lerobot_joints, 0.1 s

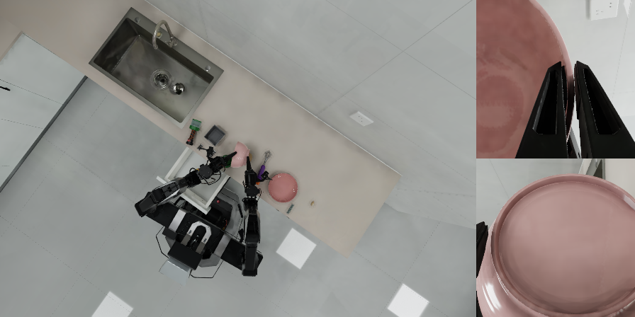R joints 30 140 -68 -70 7 87, 518 -36 139, 82 57 -2, 1 -5 -100, 93. L joints -35 129 -70 -60 7 -80, 506 39 205, 90 -44 0, -7 -14 99, 6. Camera 422 -28 1478, 5 3 -100, 49 -87 0
{"right_j1.pos": 30.5, "right_j2.pos": 140.0, "right_j3.pos": -67.5, "right_j4.pos": -70.3, "right_j5.pos": 7.1, "right_j6.pos": 86.8, "right_grip.pos": 100, "left_j1.pos": -34.8, "left_j2.pos": 128.9, "left_j3.pos": -70.0, "left_j4.pos": -60.0, "left_j5.pos": 6.6, "left_j6.pos": -80.0, "left_grip.pos": 6}

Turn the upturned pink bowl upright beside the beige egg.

{"right_j1.pos": 30.5, "right_j2.pos": 140.0, "right_j3.pos": -67.5, "right_j4.pos": -70.3, "right_j5.pos": 7.1, "right_j6.pos": 86.8, "right_grip.pos": 100, "left_j1.pos": -34.9, "left_j2.pos": 128.8, "left_j3.pos": -70.0, "left_j4.pos": -59.4, "left_j5.pos": 6.2, "left_j6.pos": -79.8, "left_grip.pos": 0}
